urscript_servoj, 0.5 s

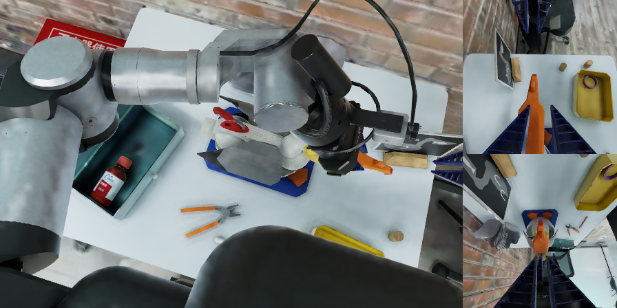R joints -36 -72 19 -82 -118 85 9, 370 -257 236, 1 65 -76, -100 2 0, 16. L joints -76 35 -63 -94 85 53 108, 357 -138 207, 0 -68 -74, -100 -2 2, 31. Camera 128 35 872, 25 8 -97, 29 -96 0
servoj([-0.6277, -1.2618, 0.3370, -1.4244, -2.0531, 1.4783, 0.1617]) # right
rq_move(215) # right
servoj([-1.3202, 0.6187, -1.0964, -1.6493, 1.4890, 0.9226, 1.8866]) # left
rq_move(178) # left

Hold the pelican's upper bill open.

servoj([-1.2899, 0.5634, -1.0508, -1.5371, 1.5292, 0.9267, 2.0405]) # left
rq_move(174) # left
